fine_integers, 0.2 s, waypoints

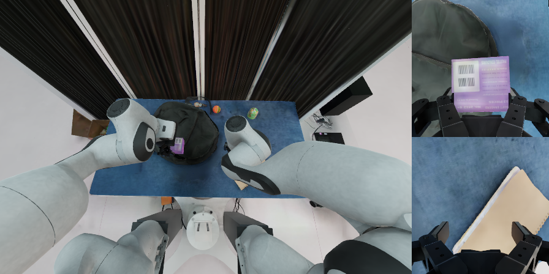R 400 -174 76, -5 -24 -97, -30 -92 25, 85. L 401 152 177, 1 -26 -96, -100 5 -2, 58. Camera 187 1 848, 36 0 -93, 4 -100 1
40021,-17352,7600,28578,-4435,-214,8498,40056,15227,17724,20278,-21409,2913,5838

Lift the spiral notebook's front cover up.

39384,-17873,6160,28485,-4531,-595,8499,39976,15131,18018,20473,-21146,2678,1841
